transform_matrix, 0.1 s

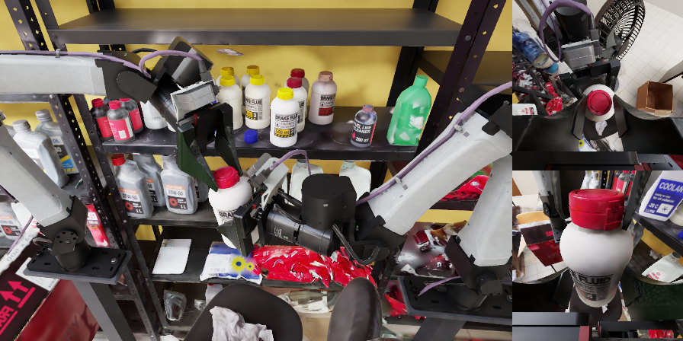R 30 45 52, 43 90 -6, 90 -43 9, 74. L 24 54 148, -58 -73 -37, -75 65 -9, 48. Camera -381 -48 460, 80 10 -59, 12 -99 -1
right matrix: -0.053 0.899 0.434 0.030 0.092 -0.429 0.899 0.045 0.994 0.087 -0.061 0.052; gripper: 0.074
left matrix: -0.305 -0.754 -0.581 0.024 -0.227 0.650 -0.725 0.054 0.925 -0.090 -0.369 0.148; gripper: 0.048

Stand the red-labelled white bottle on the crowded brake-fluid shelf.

right matrix: -0.041 0.944 0.328 0.027 0.049 -0.326 0.944 0.043 0.998 0.055 -0.032 0.066; gripper: 0.033
left matrix: -0.347 -0.666 -0.660 0.022 -0.149 0.734 -0.663 0.056 0.926 -0.132 -0.354 0.163; gripper: 0.041
